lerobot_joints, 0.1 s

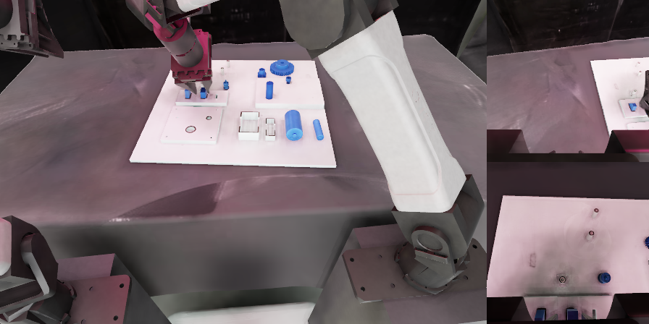R joints 42 133 111 -43 31 42, 428 48 34, 61 -15 -78, -15 -99 7, 27. L joints 14 74 60 -26 23 17, 357 283 175, 78 -21 -59, -25 -97 1, 26. Camera -137 -2 393, 68 -5 -73, -10 -99 -3
{"right_j1.pos": 41.9, "right_j2.pos": 132.9, "right_j3.pos": 110.9, "right_j4.pos": -43.2, "right_j5.pos": 31.3, "right_j6.pos": 42.0, "right_grip.pos": 36, "left_j1.pos": 14.1, "left_j2.pos": 74.3, "left_j3.pos": 60.5, "left_j4.pos": -26.1, "left_j5.pos": 23.0, "left_j6.pos": 17.5, "left_grip.pos": 35}

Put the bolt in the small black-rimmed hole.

{"right_j1.pos": 41.9, "right_j2.pos": 131.7, "right_j3.pos": 111.8, "right_j4.pos": -45.3, "right_j5.pos": 31.3, "right_j6.pos": 42.0, "right_grip.pos": 37, "left_j1.pos": 14.1, "left_j2.pos": 74.3, "left_j3.pos": 60.5, "left_j4.pos": -26.1, "left_j5.pos": 23.0, "left_j6.pos": 17.5, "left_grip.pos": 36}
